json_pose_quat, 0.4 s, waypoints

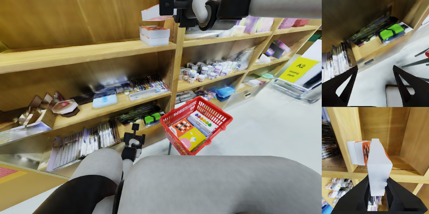R 586 8 140, 90 44 -8, 8 2 100, 30. L 400 247 -494, 75 13 -64, 0 -98 -20, 89. Base. Camera 66 60 138, 70 1 -72, 1 -100 0
{"right": {"position": [0.586, 0.008, 0.140], "rotation": [0.355, 0.394, 0.621, 0.577], "gripper": 0.030}, "left": {"position": [0.400, 0.247, -0.494], "rotation": [0.090, -0.906, 0.042, -0.412], "gripper": 0.089}, "base": [0.000, 0.000, 0.000]}

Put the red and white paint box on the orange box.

{"right": {"position": [0.666, 0.048, 0.130], "rotation": [0.397, 0.423, 0.592, 0.560], "gripper": 0.023}, "left": {"position": [0.400, 0.247, -0.495], "rotation": [0.089, -0.906, 0.042, -0.412]}, "base": [0.000, 0.000, 0.002]}
